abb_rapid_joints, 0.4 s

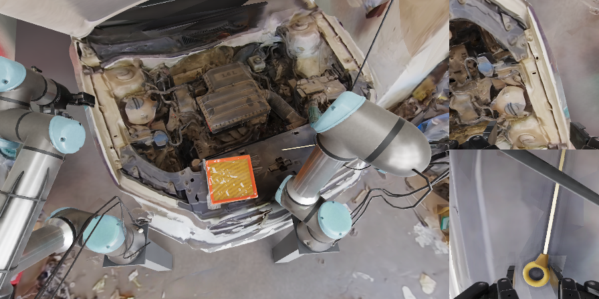R joints 45 -85 139 -151 -81 28, 407 -545 25, 19 3 -98, 94 29 19, 46. L joints 73 -125 112 -104 -81 -17, 380 456 416, 48 2 -88, -4 100 0, 87. Camera -192 -3 1046, 51 -3 -86, -6 -100 0
T_ROB_R: MoveAbsJ [44.8,-84.5,138.5,-150.6,-80.9,28.5], vmax, fine, tool0;
T_ROB_R: g_MoveTo 46.3;
T_ROB_L: MoveAbsJ [73.2,-125.5,112.1,-103.8,-80.9,-16.6], vmax, fine, tool0;
T_ROB_L: g_MoveTo 87.4;

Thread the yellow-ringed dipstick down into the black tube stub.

T_ROB_R: MoveAbsJ [44.4,-85.3,139.5,-151.0,-81.1,29.6], vmax, fine, tool0;
T_ROB_R: g_MoveTo 46.6;
